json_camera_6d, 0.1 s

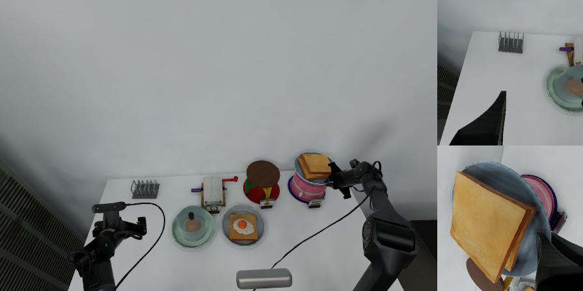R 456 155 965, -15 30 94, 33 91 -23, 6. L -293 246 748, -6 0 100, 100 -8 6, 96. Camera 959, -2 -70 -71
{"right": {"position": [0.456, 0.155, 0.965], "rotation": [0.931, -0.278, 0.235, 0.331, 0.914, -0.233], "gripper": 0.006}, "left": {"position": [-0.293, 0.246, 0.748], "rotation": [-0.081, -0.997, -0.001, 0.995, -0.081, 0.057], "gripper": 0.096}}

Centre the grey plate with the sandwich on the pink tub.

{"right": {"position": [0.456, 0.157, 0.968], "rotation": [0.931, -0.277, 0.236, 0.331, 0.915, -0.232], "gripper": 0.000}, "left": {"position": [-0.293, 0.246, 0.748], "rotation": [-0.079, -0.997, -0.001, 0.995, -0.079, 0.057], "gripper": 0.096}}
